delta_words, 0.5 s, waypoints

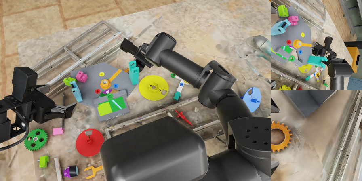R -28 846 636, -45 87 19, 38 0 92, 85. L -222 549 312, 46 57 68, 83 0 -56, 107. Camera 877, 0 86 52, 100 0 0

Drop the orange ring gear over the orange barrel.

R left 6 down 12 away 3 tipaway 0 close 1 L right 0
